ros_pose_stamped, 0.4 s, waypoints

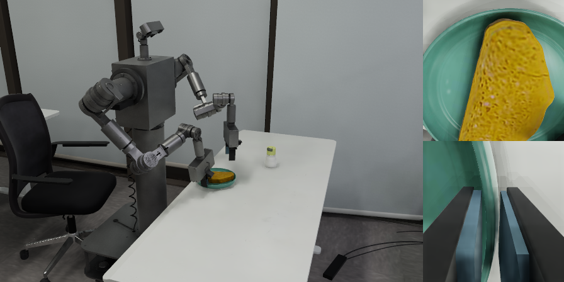R 322 -61 32, 4 25 -97, -16 -95 -26, 6. L 399 86 133, -1 -1 -100, 48 -88 0, 77. Camera 951 -1673 877, -33 88 -34, 94 35 0
right_pose: {position: {x: 0.3218, y: -0.0609, z: 0.0321}, orientation: {x: -0.988, y: 0.084, z: -0.009, w: 0.128}}
right_gripper: {position: 0.0062}
left_pose: {position: {x: 0.3986, y: 0.0864, z: 0.1333}, orientation: {x: 0.969, y: 0.248, z: -0.003, w: 0.002}}
left_gripper: {position: 0.0772}

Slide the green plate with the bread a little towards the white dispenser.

right_pose: {position: {x: 0.3212, y: -0.0621, z: 0.0315}, orientation: {x: -0.988, y: 0.085, z: -0.006, w: 0.127}}
right_gripper: {position: 0.0000}
left_pose: {position: {x: 0.4001, y: 0.0689, z: 0.1263}, orientation: {x: 0.965, y: 0.262, z: -0.002, w: -0.002}}
left_gripper: {position: 0.0763}
